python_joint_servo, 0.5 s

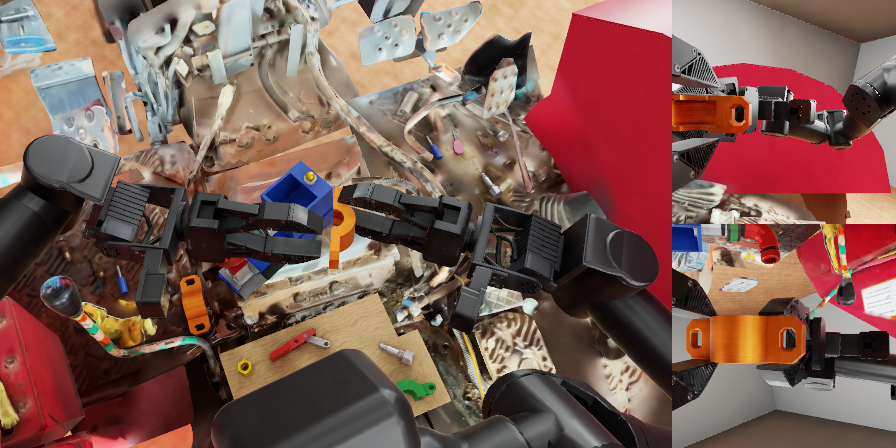R joints 36 -51 -32 -138 15 -27 19, 372 -162 399, 65 76 -4, 14 -8 99, 38. L joints 77 156 65 -69 -8 -75 24, 340 -103 411, -44 -90 -4, -15 12 -98, 48. Camera 7 4 1167, 41 -16 -90, -38 -93 0
right.servo_j([0.629, -0.888, -0.562, -2.402, 0.269, -0.468, 0.325])
right.gripper.move(0.038)
left.servo_j([1.345, 2.724, 1.133, -1.201, -0.138, -1.302, 0.415])
left.gripper.move(0.048)

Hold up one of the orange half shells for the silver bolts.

right.servo_j([0.648, -0.855, -0.550, -2.429, 0.276, -0.462, 0.309])
right.gripper.move(0.000)
left.servo_j([1.323, 2.733, 1.105, -1.204, -0.149, -1.298, 0.453])
